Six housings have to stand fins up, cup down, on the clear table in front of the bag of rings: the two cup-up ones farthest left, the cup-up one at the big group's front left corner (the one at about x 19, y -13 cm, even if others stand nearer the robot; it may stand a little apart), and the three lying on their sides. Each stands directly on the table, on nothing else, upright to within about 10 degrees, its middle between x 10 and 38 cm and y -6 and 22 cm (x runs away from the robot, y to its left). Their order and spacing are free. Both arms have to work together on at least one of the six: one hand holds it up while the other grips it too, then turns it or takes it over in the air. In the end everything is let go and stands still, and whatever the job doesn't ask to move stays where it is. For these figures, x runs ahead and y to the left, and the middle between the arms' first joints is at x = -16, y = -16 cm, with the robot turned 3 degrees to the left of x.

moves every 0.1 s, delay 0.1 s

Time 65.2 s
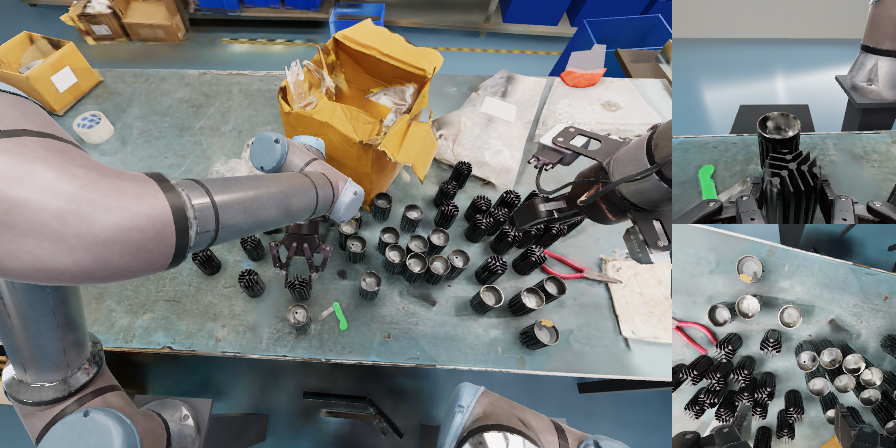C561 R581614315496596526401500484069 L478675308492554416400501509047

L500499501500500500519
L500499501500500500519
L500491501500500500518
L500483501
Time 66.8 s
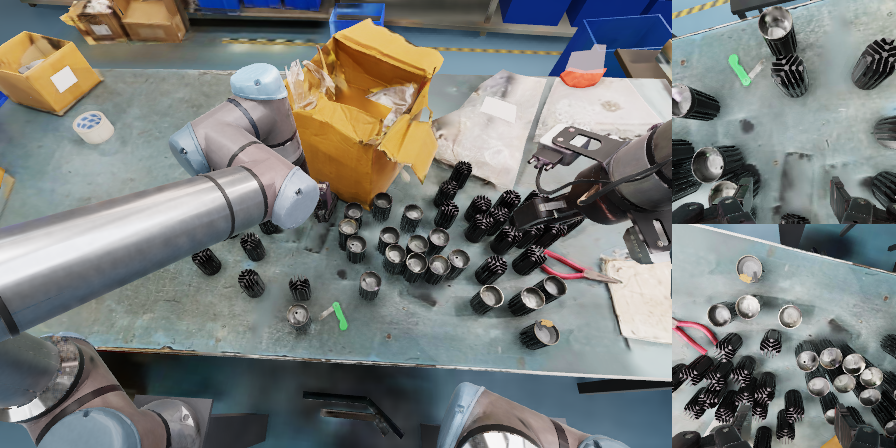C561 R581614315496596526401500484069 L484656345517598490404519522066

L507518576556501482500
L505516560546500485500
L502512541533500490500
L500507525521500493500
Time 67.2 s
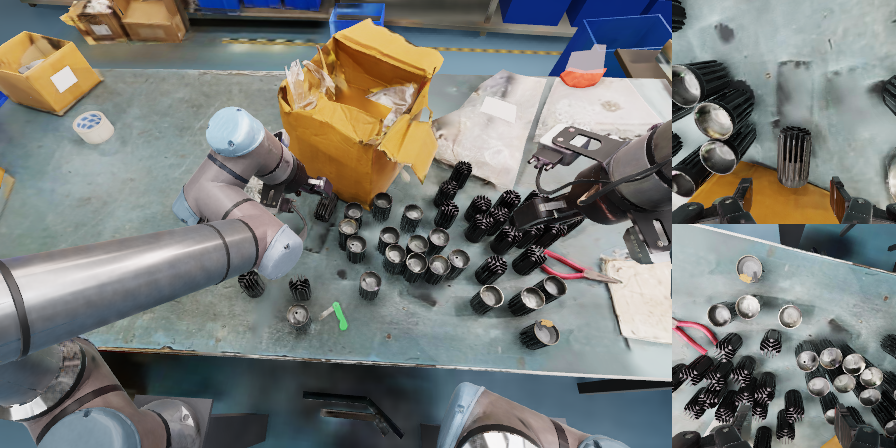C561 R581614315496596526401500484069 L487660363532589532408522532066

L499504512512500497500
L500502505506500498500
L500501502
hold
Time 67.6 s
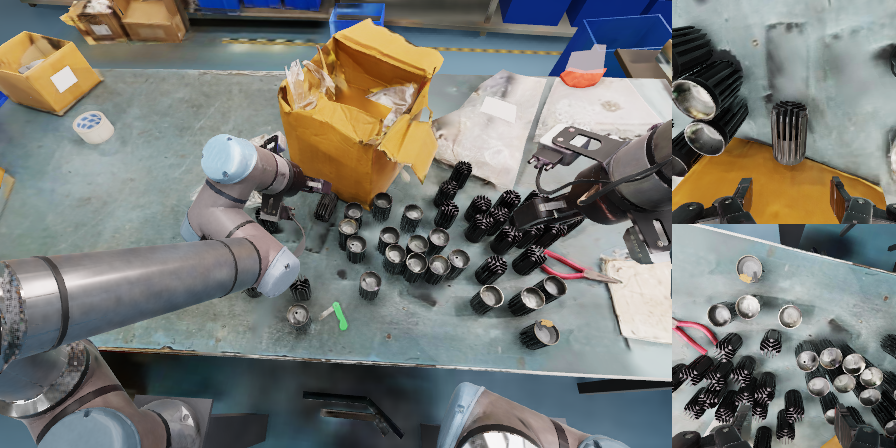C561 R581614315496596526401500484069 L487661368536582544409521535066

hold
hold
hold
hold
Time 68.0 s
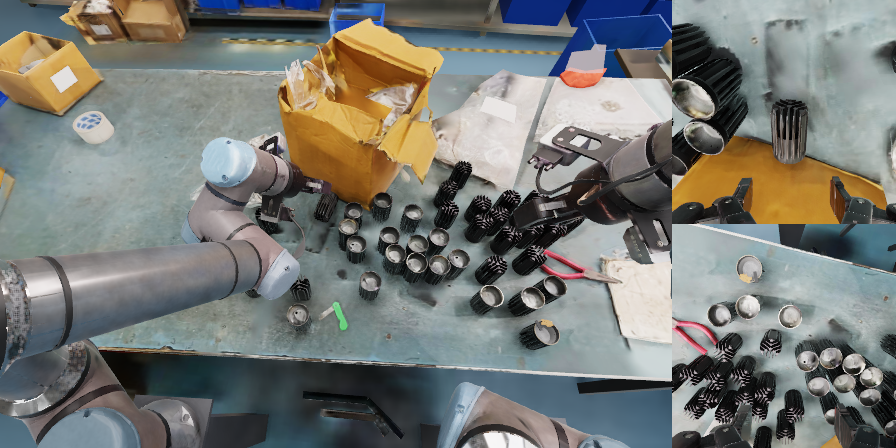C561 R581614315496596526401500484069 L487661368537582545409522535066

hold
L500502499499499500500
L500504499499498500500
L502512499500497500500
L504521498500496500500
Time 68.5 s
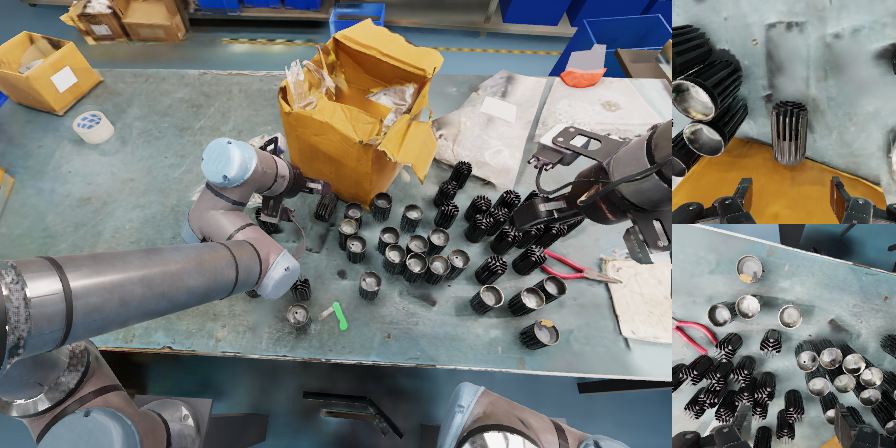C561 R581614315496596526401500484069 L487662368536582544409522535066

L506532497500497500500
L508540497
L509546497
L510550497
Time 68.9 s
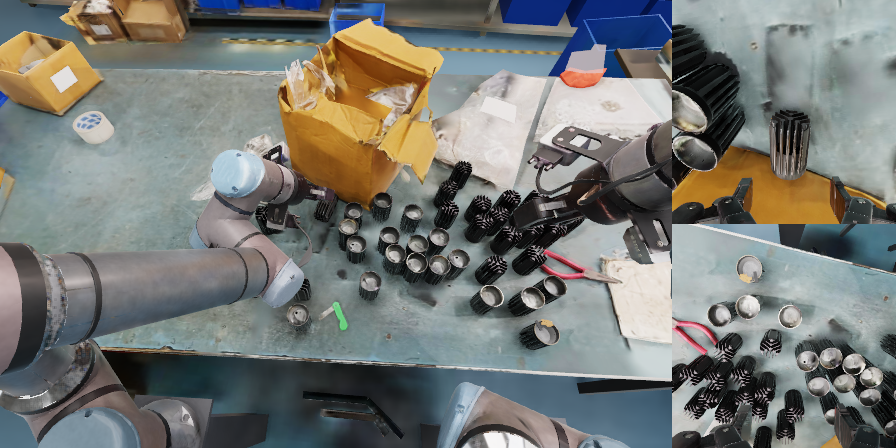C561 R581614315496596526401500484069 L488668367535582545408521532066

L509546497
L508542497
L506531498
L504522498
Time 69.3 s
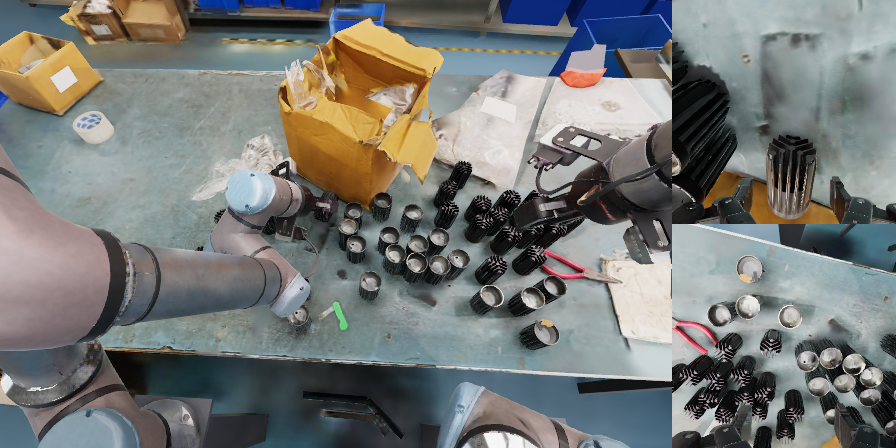C561 R581614315496596526401500484069 L490679366535582545408521532066

L503513499500500500460
L501507499500500500460
L501503499500500500460
hold
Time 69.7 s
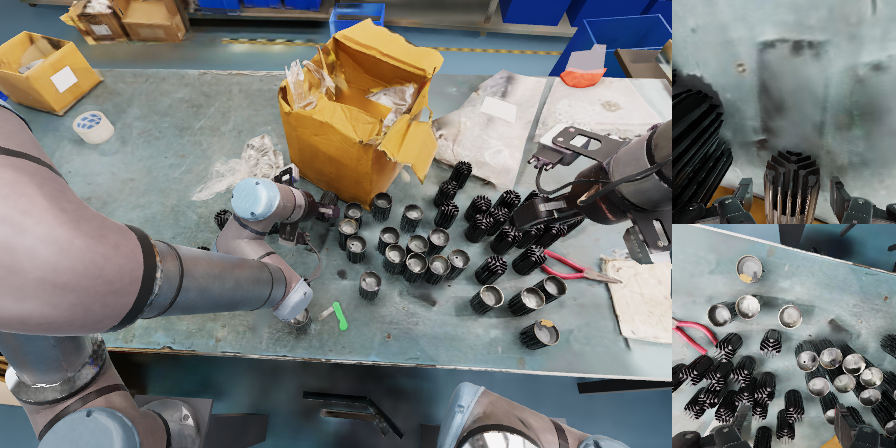C561 R581614315496596526401500484069 L491683366535582545408521532060

L500500500500500500460
L500500500500500500460
L500500500500500500460
L499500500500500500460
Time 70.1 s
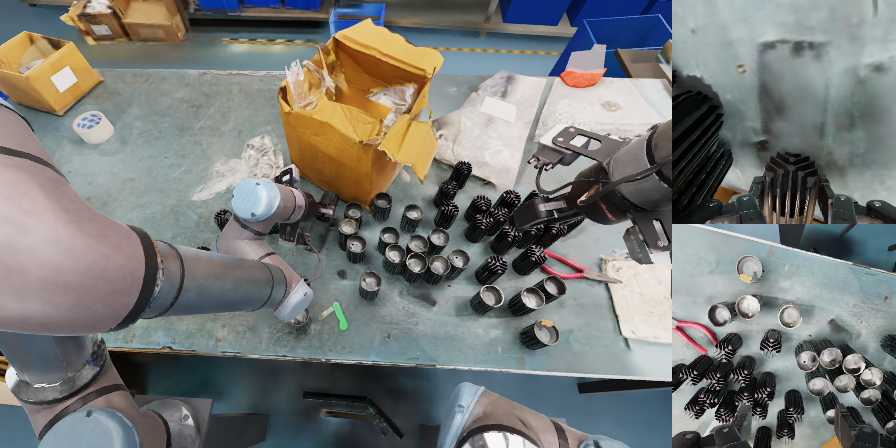C561 R581614315496596526401500484069 L491684366535582545408521532047

L499495500
L499490500
L499476499500501502490
L499462499500502503490
L497462497501510511490
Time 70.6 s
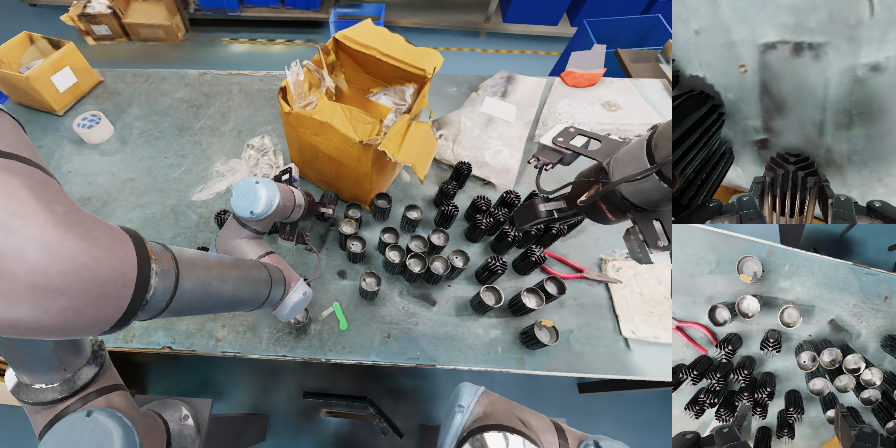C561 R581614315496596526401500484069 L491682366534583545408521532047

L495465495501518518490
L491474491502530530490
L487481488502540540490
L484486485502548548490
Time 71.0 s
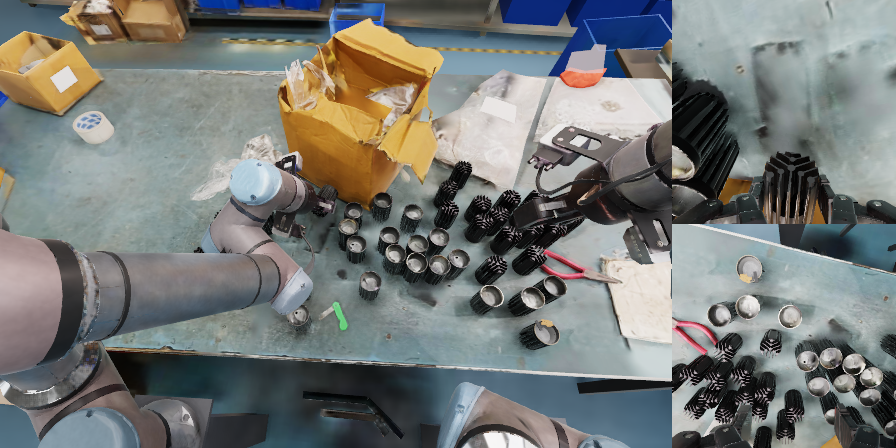C561 R581614315496596526401500484069 L489674364528586542411508544047

L482489483502553554490
L481490482501556557490
L480490482501557559490
L480490482501558559490
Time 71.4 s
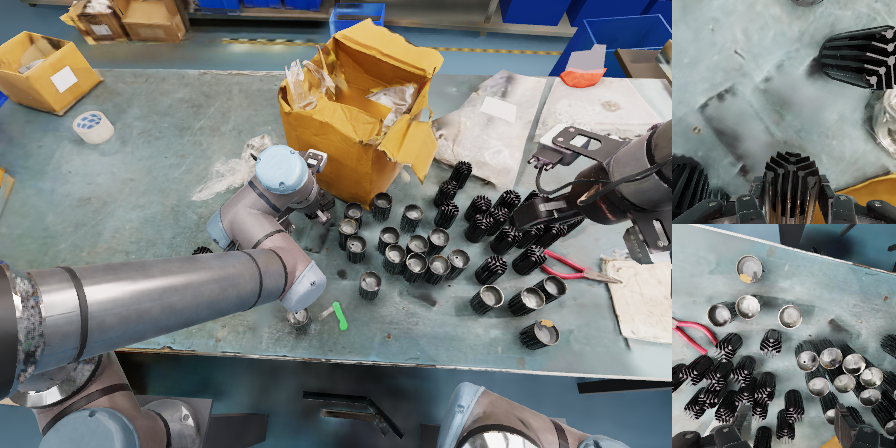C561 R581614315496596526401500484069 L485672360505593537441473576047

L481489483501558560490
L481489484501558560490
L482489484502558560490
L482489484502558560490
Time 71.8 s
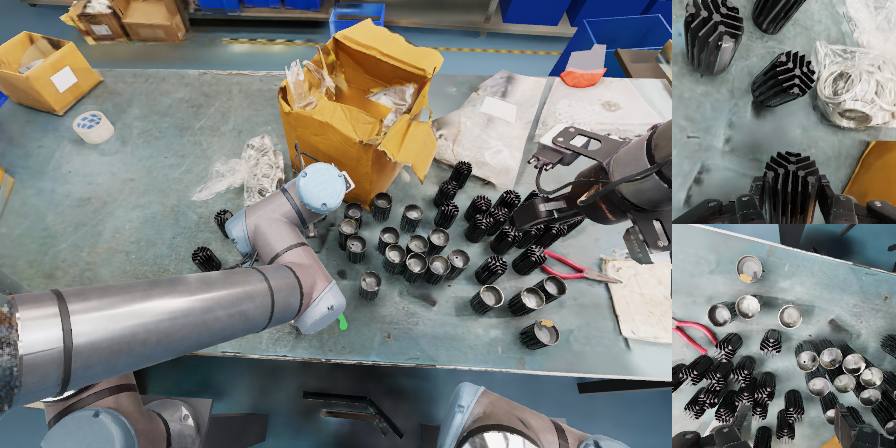C561 R581614315496596526401500484069 L480671356479588543501456590047

L482489484502559560490
L483490485501557558490
L484490485501555556490
L487496487501546547490
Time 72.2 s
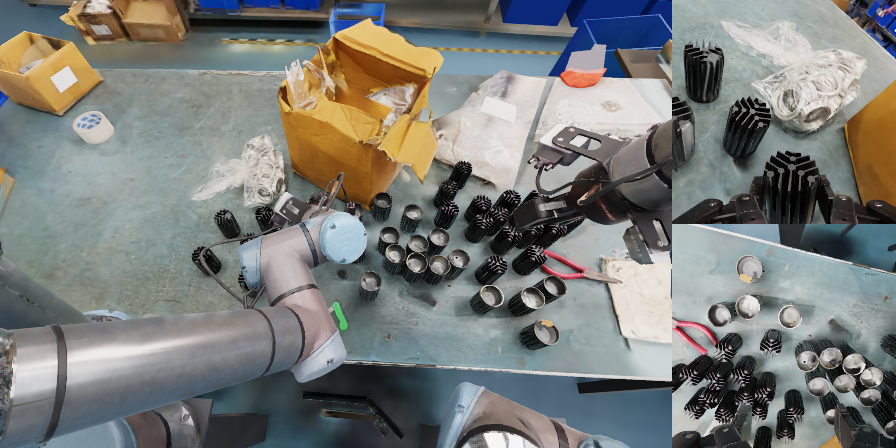C561 R581614315496596526401500484069 L475669352464571560562469573047

L490502490501537539490
L494512493501526527490
L496521496501516517490
L498523498501509510490
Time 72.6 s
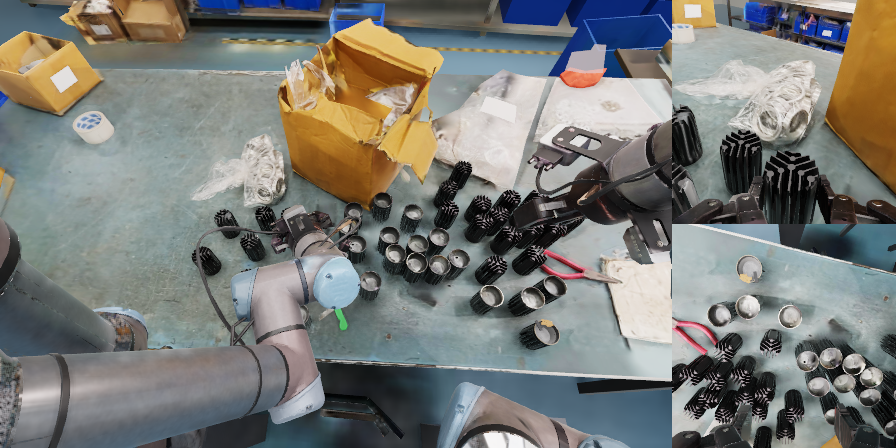C561 R581614315496596526401500484069 L473669350465558574588494547047

L499522499501505505490
L500516499500502502490
L500510500
L500505500
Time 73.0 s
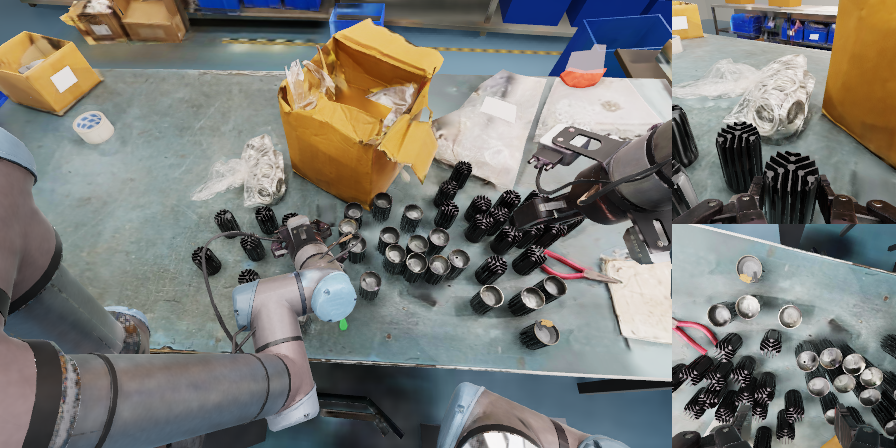C561 R581614315496596526401500484069 L472674349465555576591499542047

L500502500
hold
hold
hold
L500500500500500500519
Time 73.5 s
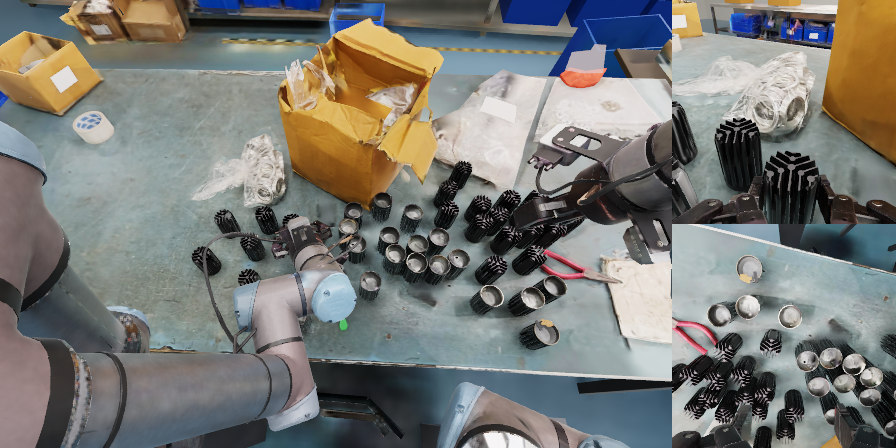C561 R581614315496596526401500484069 L472675349466555576591500542047

L500500500500500500519
L500500500501500500519
L500500500501500500519
L502494497501500500518
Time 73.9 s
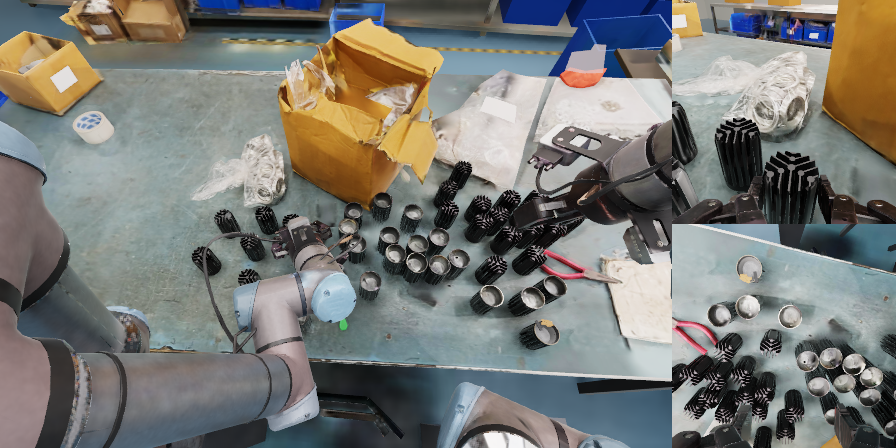C561 R581614315496596526401500484069 L472675349466555576591500542056

L503488494
L508469485
L512452477
L515439471
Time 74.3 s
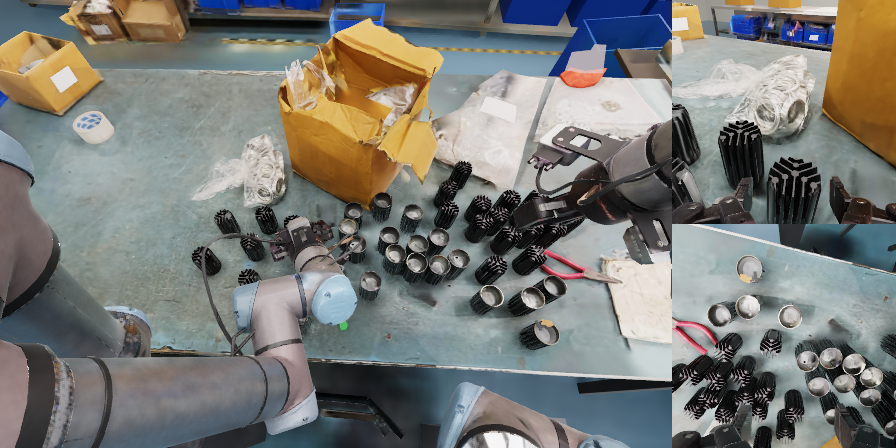C561 R581614315496596526401500484069 L473673348465555576591500542066

L517430467
L514439471
L511449476
L507466483
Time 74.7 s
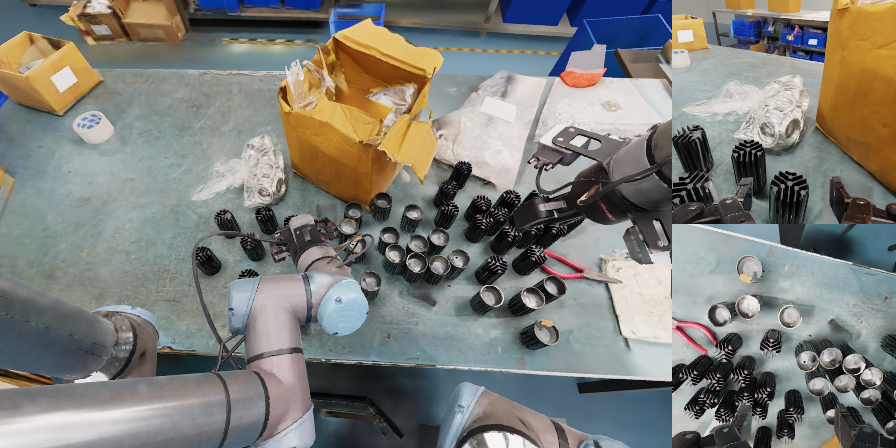C561 R581614315496596526401500484069 L476658341465555576591499542066

L504479490
L503488494
L502494497
L501496498
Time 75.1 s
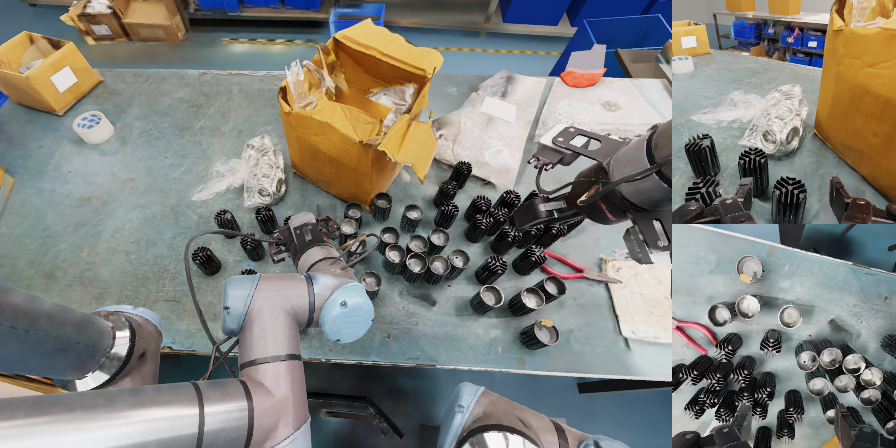C561 R581614315496596526401500484069 L477652338465554576591499542066

L501498499
hold
hold
hold
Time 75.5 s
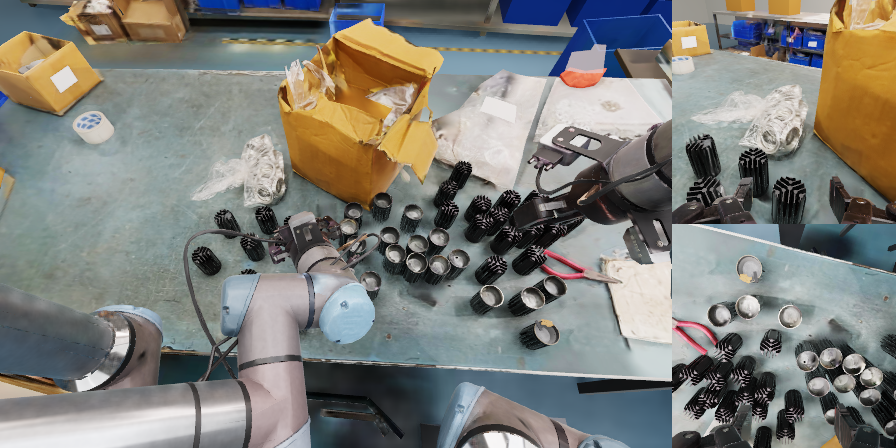C561 R581614315496596526401500484069 L478651337465555576591499542066

hold
hold
hold
hold
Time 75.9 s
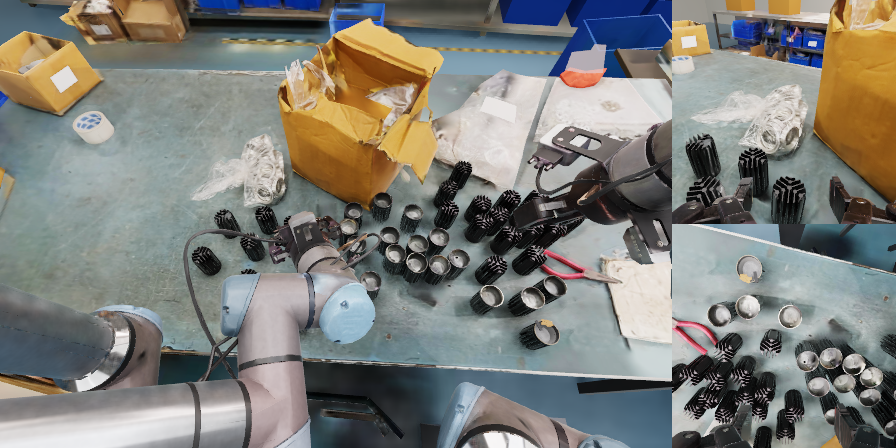C561 R581614315496596526401500484069 L478651337466555576591499542066

hold
hold
hold
hold
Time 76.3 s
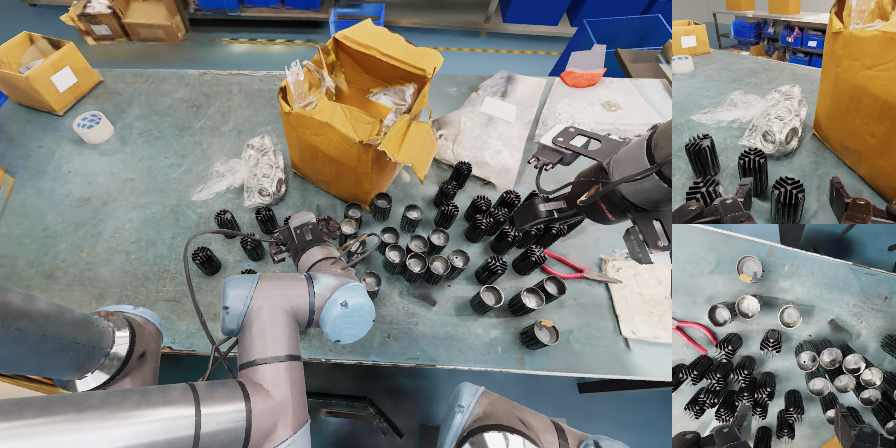C561 R581614315496596526401500484069 L478651337466555576591499542066

hold
hold
hold
hold
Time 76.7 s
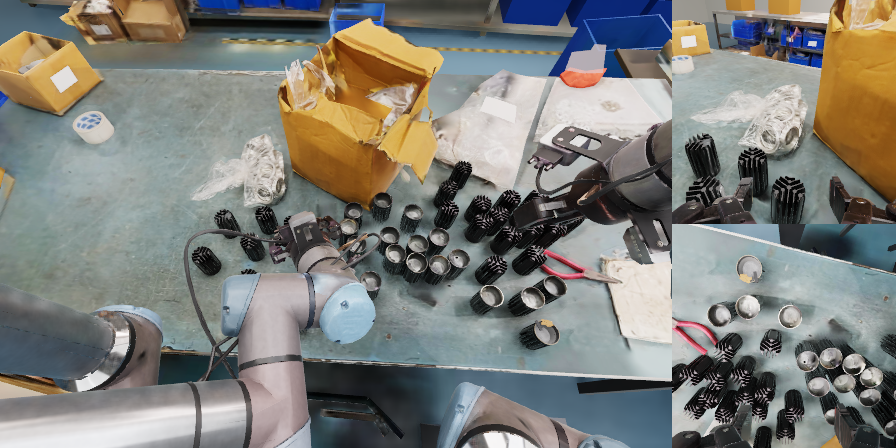C561 R581614315496596526401500484069 L478651337466555576591499542066

done
